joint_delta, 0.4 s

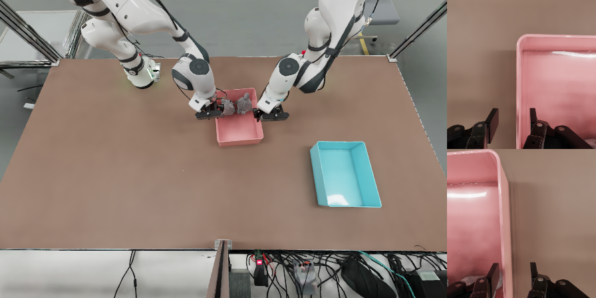R joints 37 20 16 -122 -6 144 54, 343 -48 109, 0 7 -100, 8 -99 -7, 40. L joints -17 3 -24 -144 -1 152 -45, 365 215 118, 3 -8 -100, 10 -99 8, 40. Camera 825 27 936, -33 -2 -94, 0 100 -2

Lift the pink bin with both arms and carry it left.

R484402519515557400462499 L490365503521410347564499
